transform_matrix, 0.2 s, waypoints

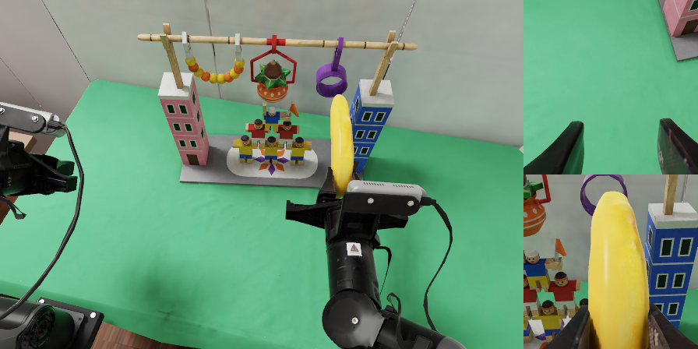R 293 -128 267, 96 13 -24, 13 -99 0, 27. L 220 313 266, 62 2 -78, -2 -100 -4, 40. Camera 10 -66 724, 49 11 -86, 21 -98 0
right matrix: 0.238 0.135 0.962 0.293 0.033 -0.991 0.131 -0.128 0.971 0.001 -0.241 0.267; gripper: 0.027
left matrix: 0.782 -0.018 0.623 0.220 -0.039 -0.999 0.020 0.313 0.622 -0.039 -0.782 0.266; gripper: 0.040

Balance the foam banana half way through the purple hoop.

right matrix: 0.235 0.157 0.959 0.294 0.047 -0.987 0.151 -0.123 0.971 0.010 -0.240 0.268; gripper: 0.000
left matrix: 0.771 0.053 0.635 0.217 0.029 -0.998 0.047 0.322 0.637 -0.018 -0.771 0.268; gripper: 0.039
